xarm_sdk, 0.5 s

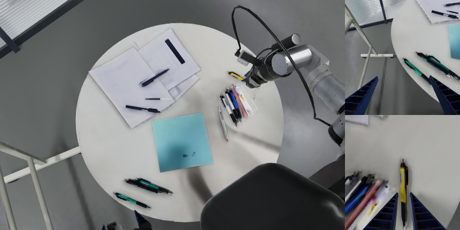R 420 -442 25, 39 19 -90, 44 -90 0, 25. L 234 217 102, 79 -12 -61, -16 -99 -1, 103. Camera 167 65 1108, 25 -17 -95, -56 -83 0
right.set_servo_cartesian([420.1, -441.6, 24.8, 179.7, -25.7, 26.1])
right.set_gripper_position(204)
left.set_servo_cartesian([234.3, 217.1, 101.7, -179.1, -52.7, -9.6])
left.set_gripper_position(850)

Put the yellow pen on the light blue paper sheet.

right.set_servo_cartesian([416.7, -442.0, 12.2, 179.8, -25.3, 26.5])
right.set_gripper_position(0)
